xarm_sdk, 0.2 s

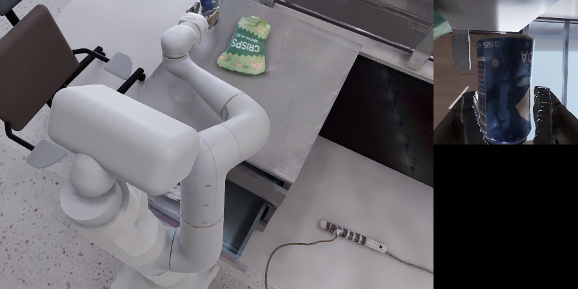R 754 205 126, 96 15 -25, -16 99 0, 61. Camera -32 -256 970, 37 20 -91, 48 -88 0
arm.set_servo_cartesian([754.5, 204.9, 125.8, -179.6, 75.7, -170.7])
arm.set_gripper_position(281)

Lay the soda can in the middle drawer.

arm.set_servo_cartesian([753.6, 205.1, 128.4, -179.9, 76.0, -170.9])
arm.set_gripper_position(243)
